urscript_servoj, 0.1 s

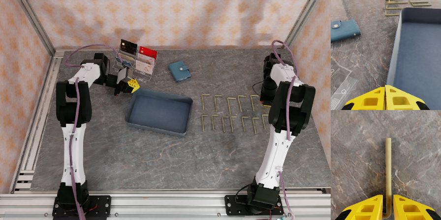R joints -13 132 103 -57 16 96, 431 -450 14, -2 -29 -96, -95 31 -8, 11. L joints 1 148 118 -57 67 88, 487 132 55, -1 -92 -38, -100 3 -3, 0. Camera -149 9 952, 50 0 -87, -1 -100 0
servoj([-0.2288, 2.2962, 1.7892, -1.0009, 0.2862, 1.6694]) # right
rq_move(225) # right
servoj([0.0173, 2.5758, 2.0524, -0.9877, 1.1780, 1.5381]) # left
rq_move(255) # left

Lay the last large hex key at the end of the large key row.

servoj([-0.2305, 2.2356, 1.9171, -1.1827, 0.2706, 1.5623]) # right
rq_move(185) # right
servoj([0.0101, 2.6173, 2.0483, -0.9844, 1.1445, 1.5447]) # left
